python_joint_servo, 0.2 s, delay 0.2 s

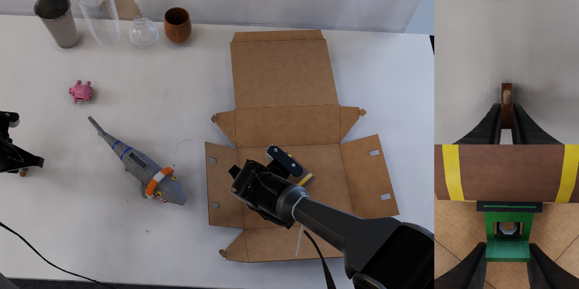R joints 40 106 -64 -19 54 101, 265 -98 47, 19 -20 -96, -69 -72 2, 32. L joints 27 109 -62 -15 41 44, 323 455 26, 16 -3 -99, -8 -100 2, 8. Camera -3 3 857, 44 1 -90, 5 -100 2
right.servo_j([0.698, 1.850, -1.114, -0.332, 0.934, 1.767])
right.gripper.move(0.032)
left.servo_j([0.471, 1.908, -1.087, -0.260, 0.716, 0.775])
left.gripper.move(0.008)

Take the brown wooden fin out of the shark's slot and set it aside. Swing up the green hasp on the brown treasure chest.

right.servo_j([0.500, 1.822, -1.172, 0.042, 0.989, 1.347])
right.gripper.move(0.027)
left.servo_j([0.470, 1.919, -1.083, -0.260, 0.706, 0.778])
left.gripper.move(0.002)
